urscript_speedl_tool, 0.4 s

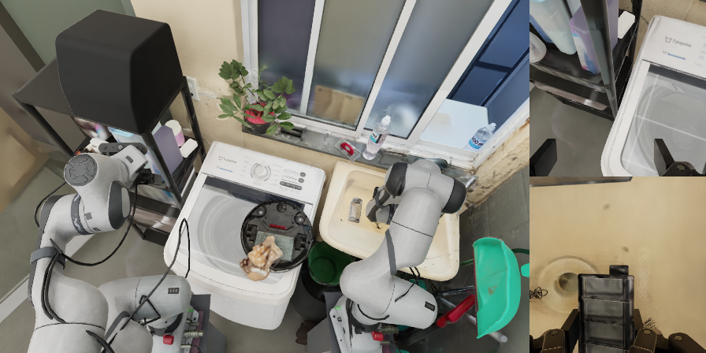R 617 1409 666, 15 98 13, 34 -18 92, 49. L -387 844 516, -1 88 47, 100 1 2, 88. Camera 1438, 0 85 53, 100 -1 0

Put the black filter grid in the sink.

speedl(in_tool([0.000, 0.000, 0.000, 0.00, 0.00, 0.00]), a=5) # right
rq_move(232) # right
speedl(in_tool([0.000, 0.000, 0.000, 0.00, 0.00, 0.00]), a=5) # left
rq_move(1) # left
